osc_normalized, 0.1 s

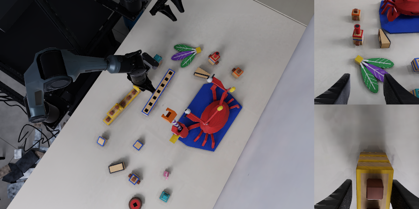R 233 9 37, 1 0 -100, 99 -15 1, 42. L 232 279 203, 77 -7 -63, -10 -99 -1, 41. Camera 453 -195 964, -12 18 -98, 84 55 0

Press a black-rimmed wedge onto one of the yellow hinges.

[0.000, -0.055, 0.055, 0.000, 0.004, -0.016, 0.13, 0.000, 0.000, 0.000, 0.000, 0.000, 0.000, 0.16]
